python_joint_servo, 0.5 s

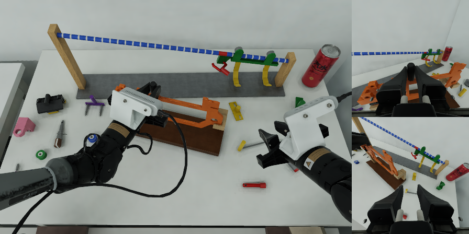R joints 21 49 -31 -2 23 -6, 249 -201 204, 76 26 -60, 41 -91 12, 31. L joints -42 91 -34 -19 -47 8, 361 61 203, 90 -43 -12, -43 -90 0, 18. Camera -4 -7 705, 50 2 -87, 1 -100 -1
right.servo_j([0.362, 0.850, -0.533, -0.031, 0.403, -0.104])
right.gripper.move(0.031)
left.servo_j([-0.725, 1.581, -0.595, -0.329, -0.820, 0.144])
left.gripper.move(0.018)

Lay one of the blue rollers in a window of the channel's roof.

right.gripper.move(0.030)
left.servo_j([-0.723, 1.580, -0.599, -0.327, -0.807, 0.146])
left.gripper.move(0.035)
